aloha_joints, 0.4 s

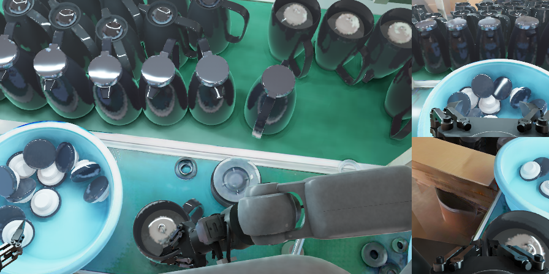R joints 9 33 -79 134 43 -32 -17, 187 41 172, -11 64 -76, 98 18 2, 11. L joints 116 -68 -73 -135 -23 33 31, 304 350 231, 80 -18 -57, -25 -97 -4, 89. Camera 109 -38 1087, 34 -5 -94, -14 -99 0
[2.018, -1.189, -1.275, -2.365, -0.403, 0.572, 0.541, 1.00, 0.150, 0.568, -1.375, 2.338, 0.749, -0.551, -0.290, 0.13]

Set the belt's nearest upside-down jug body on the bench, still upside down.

[2.018, -1.189, -1.275, -2.365, -0.403, 0.572, 0.541, 1.00, 0.139, 0.568, -1.383, 2.329, 0.754, -0.549, -0.286, 0.30]
